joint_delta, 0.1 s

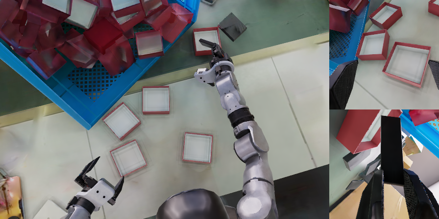R joints -60 -30 27 58 -75 4 14, 492 -245 95, 90 -17 -39, 42 52 74, 18. L joints 49 70 29 -42 -33 0 -25, 203 158 139, 65 -59 -48, -76 -54 -37, 81. Camera 105 34 964, 26 -7 -96, -26 -96 0

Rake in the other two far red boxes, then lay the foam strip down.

R465500548569451468463482 L500500500500500500500501
